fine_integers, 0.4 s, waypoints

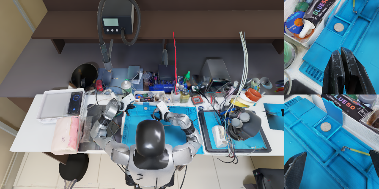R 319 -41 53, 61 55 -58, 67 -74 0, 81. L 332 102 82, 36 -62 -69, -86 -51 0, 0. Camera -198 23 982, 57 3 -82, 2 -100 -2
31877,-4149,5324,-23617,-9103,-12273,8123,33161,10233,8228,22349,-12786,9517,0

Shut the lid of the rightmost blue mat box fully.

28756,-7951,7488,-22686,-9811,-12275,8186,36690,5708,8103,22810,-12397,9498,0
